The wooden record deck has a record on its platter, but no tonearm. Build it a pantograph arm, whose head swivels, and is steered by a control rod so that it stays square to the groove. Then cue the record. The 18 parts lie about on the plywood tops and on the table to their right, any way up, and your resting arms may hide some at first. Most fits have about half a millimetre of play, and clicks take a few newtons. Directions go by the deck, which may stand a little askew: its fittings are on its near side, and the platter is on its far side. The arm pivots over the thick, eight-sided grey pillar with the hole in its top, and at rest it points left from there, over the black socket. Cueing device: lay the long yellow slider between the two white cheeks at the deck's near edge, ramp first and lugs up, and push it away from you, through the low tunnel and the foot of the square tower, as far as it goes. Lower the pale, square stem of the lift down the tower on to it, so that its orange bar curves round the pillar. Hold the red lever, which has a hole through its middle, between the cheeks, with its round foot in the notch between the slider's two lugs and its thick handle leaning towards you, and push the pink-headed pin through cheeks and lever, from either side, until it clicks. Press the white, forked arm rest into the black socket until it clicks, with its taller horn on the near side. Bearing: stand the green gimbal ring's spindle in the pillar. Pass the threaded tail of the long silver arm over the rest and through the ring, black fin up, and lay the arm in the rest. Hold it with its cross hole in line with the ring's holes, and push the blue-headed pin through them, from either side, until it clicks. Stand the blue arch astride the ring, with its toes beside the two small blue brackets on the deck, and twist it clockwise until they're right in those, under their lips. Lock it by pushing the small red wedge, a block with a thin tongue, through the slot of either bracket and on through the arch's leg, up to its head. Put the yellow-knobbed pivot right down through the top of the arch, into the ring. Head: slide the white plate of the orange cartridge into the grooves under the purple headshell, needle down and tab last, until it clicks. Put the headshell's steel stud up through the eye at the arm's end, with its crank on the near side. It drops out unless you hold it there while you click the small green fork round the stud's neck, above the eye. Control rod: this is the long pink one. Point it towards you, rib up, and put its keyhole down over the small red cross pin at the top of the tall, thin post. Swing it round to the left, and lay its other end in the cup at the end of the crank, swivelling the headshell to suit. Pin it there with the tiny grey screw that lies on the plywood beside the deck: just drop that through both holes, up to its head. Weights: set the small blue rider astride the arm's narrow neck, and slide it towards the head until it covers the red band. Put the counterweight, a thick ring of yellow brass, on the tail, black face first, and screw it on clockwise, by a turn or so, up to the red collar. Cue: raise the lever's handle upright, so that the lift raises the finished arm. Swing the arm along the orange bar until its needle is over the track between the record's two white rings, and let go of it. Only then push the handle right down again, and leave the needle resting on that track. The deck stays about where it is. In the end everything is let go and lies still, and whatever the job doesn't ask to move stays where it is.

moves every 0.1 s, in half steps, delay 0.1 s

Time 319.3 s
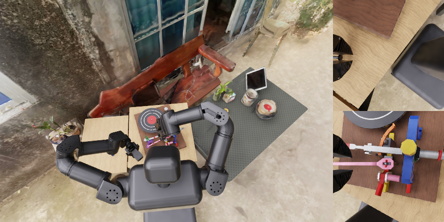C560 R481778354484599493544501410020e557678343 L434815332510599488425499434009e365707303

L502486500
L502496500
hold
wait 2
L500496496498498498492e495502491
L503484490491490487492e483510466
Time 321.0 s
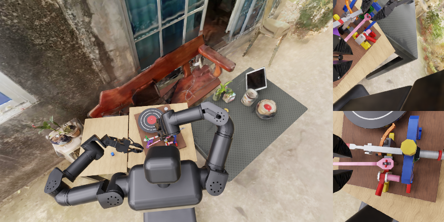C560 R481778354484599493544501410020e557678343 L451777333583555492465540415009e358732267

hold
hold
hold
L502500496498500498492e500494504
L507502493493498493492e497486508
L509502491486496484492e497480514
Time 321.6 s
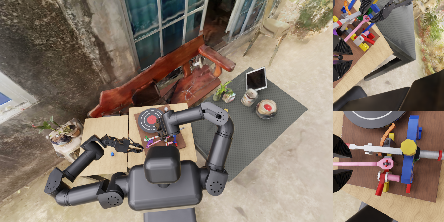C560 R481778354484599493544501410020e557678343 L451777333585553491467539414009e358730268

L513502489478492478492e496474522
L515506491473488473492e497472530
L516506498469486471492e498474540
L515508510467480468492e501482546
L514512520469476469492e503490551
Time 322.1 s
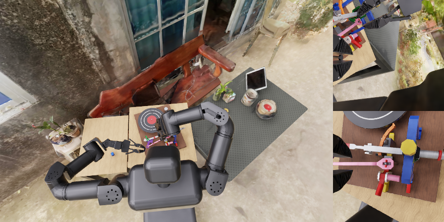C560 R481778354484599493544501410020e557678343 L456775334596527494487525404009e358725275

L511520525469476473492e505500551
L509524529470476475492e507510549
L505524529476478479492e508514541
L502524522481482486492e507514531
L503516512489490493492e504510519
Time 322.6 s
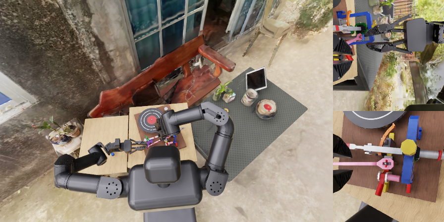C560 R481778354484599493544501410020e557678343 L458779341599507509509505401009e359726285

L502508502494496497492e501506508
hold
hold
hold
hold
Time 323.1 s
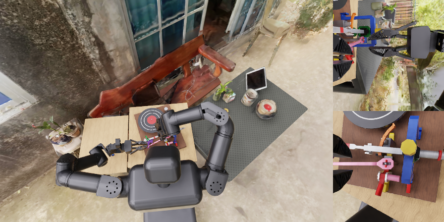C560 R481778354484599493544501410020e557678343 L458780342599505512512501401009e359727288

L500504502500500498492
L500508502
L498514500498500498492
L498512500
L500510500
L500508500
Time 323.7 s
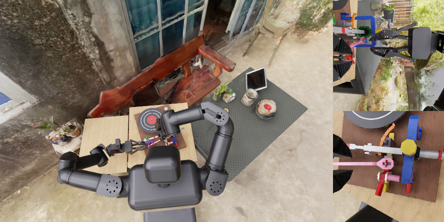C560 R481778354484599493544501410020e557678343 L458782342599503512512500401009e360727290

L500508500
L500510500
L500508500
L500508500
L500508500
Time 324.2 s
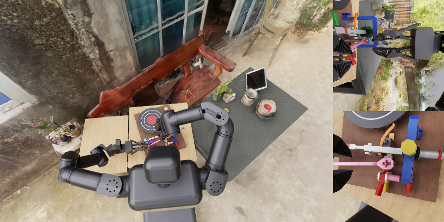C560 R481778354484599493544501410020e557678343 L458784342599503512512500401009e361728292

L500508500
L498508500
L498508500
L500508500
L500508500
